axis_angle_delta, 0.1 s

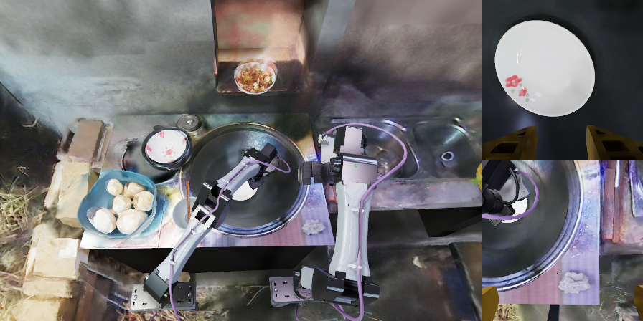R 278 -276 465, 43 -1 -90, -1 -100 1, 92. L 438 -90 128, 20 8 -98, -83 -52 -21, 31. Camera -86 -16 1157, 52 -3 -85, -5 -100 1

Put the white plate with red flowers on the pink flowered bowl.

right position: -0.3 0.8 0.5; rotation: 0.81 -0.41 0.42 2.4; gripper: 9.3
left position: -0.3 -0.2 -4.8; rotation: 0.63 0.67 -0.38 2.6; gripper: 3.1
